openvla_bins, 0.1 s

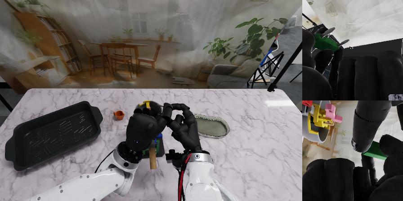R 48 34 501, -77 -64 2, -40 45 -80, 23, tips -16 -132 185, -1 -166 193, -24 -135 99, -2 -129 88, 10 -129 84. L 40 36 496, 72 -35 60, 5 -84 -55, 38, tips -21 129 201, -6 174 192, -23 135 90, -9 132 79, 7 126 76. Camera 705, 1 -68 -73

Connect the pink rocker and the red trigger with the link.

128 127 128 129 128 128 38 128 128 128 128 129 127 128 128 128 128 128 128 128 128 128 128 128 128 128 128 128 66 128 128 128 128 128 128 128 128 128 128 128 128 128 128 128
